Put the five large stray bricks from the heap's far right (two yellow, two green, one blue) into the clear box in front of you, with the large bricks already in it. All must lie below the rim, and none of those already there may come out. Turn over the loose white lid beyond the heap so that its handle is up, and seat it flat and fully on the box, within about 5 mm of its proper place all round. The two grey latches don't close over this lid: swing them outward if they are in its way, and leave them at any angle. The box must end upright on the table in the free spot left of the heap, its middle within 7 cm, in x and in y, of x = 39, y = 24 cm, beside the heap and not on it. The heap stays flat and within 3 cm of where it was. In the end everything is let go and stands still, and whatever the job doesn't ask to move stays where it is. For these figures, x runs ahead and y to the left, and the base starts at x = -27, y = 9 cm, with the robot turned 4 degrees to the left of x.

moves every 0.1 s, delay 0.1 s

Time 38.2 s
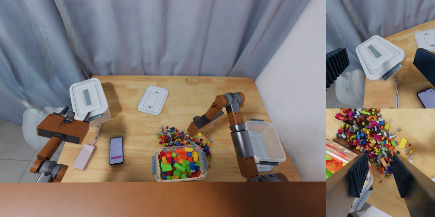C556 R543685340490599507582504557031e578643270 L398652352497537593594533490089e389645207 E500556

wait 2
R500502501500499500500e500500501
R501509505500495500500e501500501
R502518509500490500500e502499502
R504526512501486500500e503499502
R505532513501484500500e504500502
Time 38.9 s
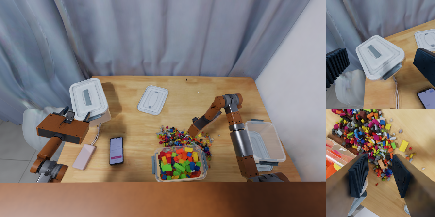C556 R543691343489599506575504566031e579643270 L398652352497537593594533490089e389645207 E500556

R506536512501482500500e505499503
R508537512501482500500e505499503
R509537509501483499500e505499503
R508535507501484499500e504499503
R508530505501486500500e504499502
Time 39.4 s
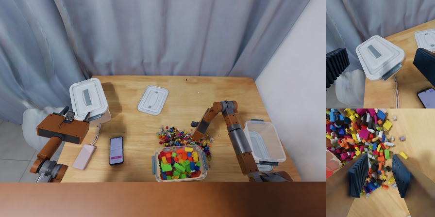C556 R546708349488599505552502586031e581643272 L398652352497537593594533490089e389645207 E500556

R507523503501489500500e503500501
R505514501501494500500e502500500
R501505500e501500500
hold
hold
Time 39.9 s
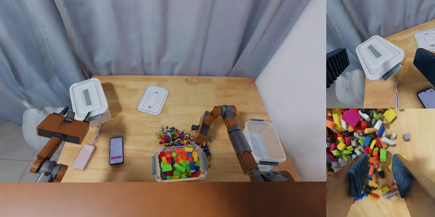C556 R548718351487599505537500593031e582643272 L398652352497537593594533490089e389645207 E500556

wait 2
R503504500500501500496
R504508500500503500500
R503506500
R501506500
R500508501
